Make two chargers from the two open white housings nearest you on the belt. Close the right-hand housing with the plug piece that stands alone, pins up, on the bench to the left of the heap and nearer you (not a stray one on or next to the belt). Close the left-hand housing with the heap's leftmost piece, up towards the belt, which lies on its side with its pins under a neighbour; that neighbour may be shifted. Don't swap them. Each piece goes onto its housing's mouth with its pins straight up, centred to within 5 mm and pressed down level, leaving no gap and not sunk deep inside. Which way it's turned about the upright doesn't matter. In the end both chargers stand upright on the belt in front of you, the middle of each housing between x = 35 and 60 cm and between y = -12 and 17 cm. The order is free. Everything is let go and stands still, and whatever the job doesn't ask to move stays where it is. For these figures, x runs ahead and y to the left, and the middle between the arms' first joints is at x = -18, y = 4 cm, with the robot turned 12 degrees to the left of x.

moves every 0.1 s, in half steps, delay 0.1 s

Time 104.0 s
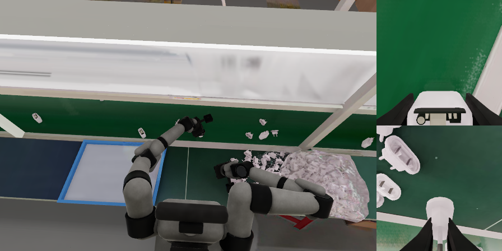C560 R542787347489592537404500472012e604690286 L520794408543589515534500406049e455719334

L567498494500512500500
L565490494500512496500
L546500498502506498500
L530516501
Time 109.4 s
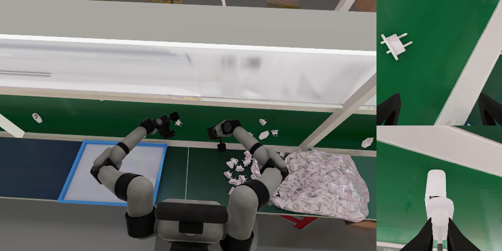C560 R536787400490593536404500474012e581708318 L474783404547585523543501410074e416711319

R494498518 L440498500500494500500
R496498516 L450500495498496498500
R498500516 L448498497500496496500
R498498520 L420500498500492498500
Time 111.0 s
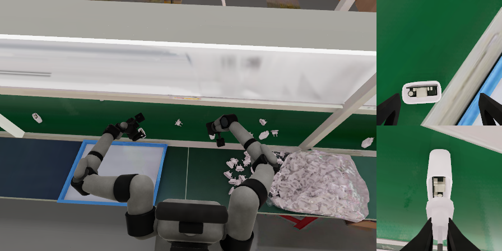C560 R534787408490593537404500473012e574709323 L430785404548583530554500416074e404706308

L470508499500498500500
L468506499
L476502500
L484502500500498500500
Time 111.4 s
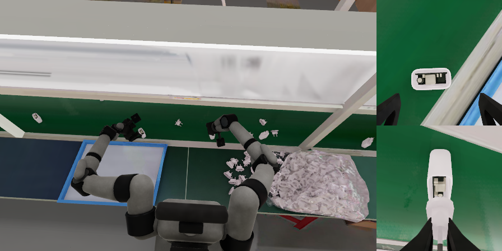C560 R534787408490593536404500473012e574709323 L425787404548582531555499416074e404706307

L484502500
L484502500
L486500501
L484500500
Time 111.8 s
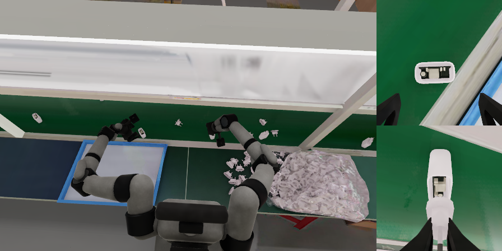C560 R534787408490593536404500473012e574709323 L423787403548582531555499417074e403707307

L486500501
L490502499
L494500499
L494498499
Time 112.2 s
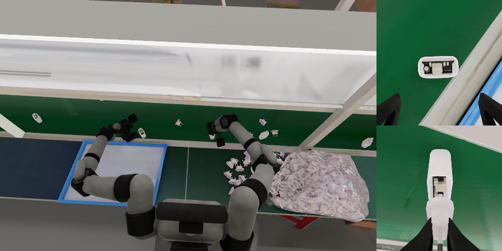C560 R534787408490593536404500473012e574709323 L422787403548582531556499417074e403707307

L496498502
hold
L496498502
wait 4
R500504502500502500500 L506510503500498500500
R500510502 L511520507500496500500
R500514502 L517530510
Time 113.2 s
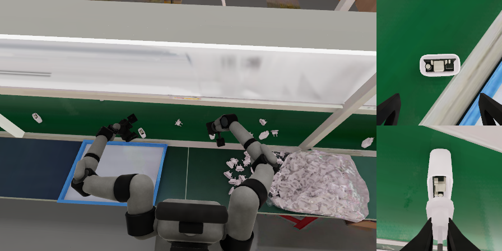C560 R535787408490593537403500474012e574709323 L421788404547582531556499417074e404708308

R500518502 L521534512500496500500
R498518502 L519534512
R496514504 L517530512
R496510504 L515526511
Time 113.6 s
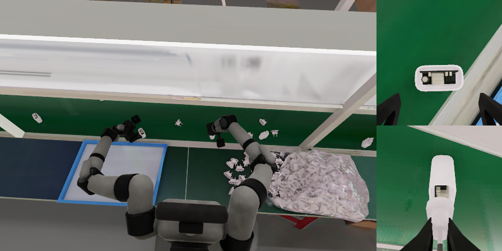C560 R535790408491593536403501474012e573710323 L425794406547582532557499418074e407712310

R496510502 L515524509
R498510502 L515522509
R498510502 L513520509
R498508500 L511516509
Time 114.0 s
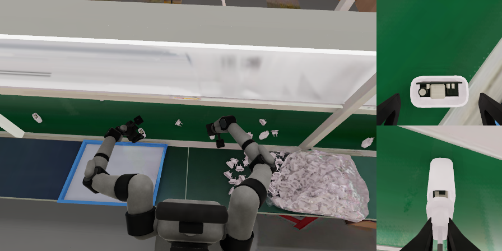C560 R535792408491593536403500474012e572711323 L427798407547583531557499418074e410715312

R498508500 L511514507
R500510496 L509510507
R502512496 L508508505
R503516492 L506506505
